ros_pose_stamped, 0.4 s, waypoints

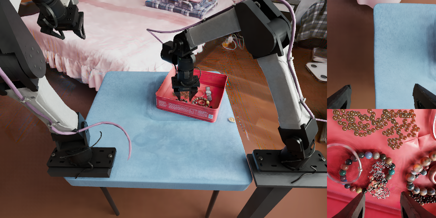R 279 -14 44, -3 -2 -100, 7 -100 2, 37. L 275 353 310, 46 0 -89, 0 -100 0, 63. Camera -322 33 562, 72 5 -69, 4 -100 -3
right_pose: {position: {x: 0.2793, y: -0.0139, z: 0.0437}, orientation: {x: 0.999, y: 0.035, z: -0.016, w: 0.009}}
right_gripper: {position: 0.0368}
left_pose: {position: {x: 0.2752, y: 0.3527, z: 0.3104}, orientation: {x: 0.971, y: -0.001, z: 0.239, w: 0.002}}
left_gripper: {position: 0.0632}

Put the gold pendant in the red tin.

right_pose: {position: {x: 0.2698, y: -0.0480, z: 0.1124}, orientation: {x: 0.980, y: 0.189, z: 0.063, w: -0.020}}
right_gripper: {position: 0.0372}
left_pose: {position: {x: 0.2751, y: 0.3525, z: 0.3106}, orientation: {x: 0.971, y: -0.001, z: 0.239, w: 0.002}}
left_gripper: {position: 0.0636}
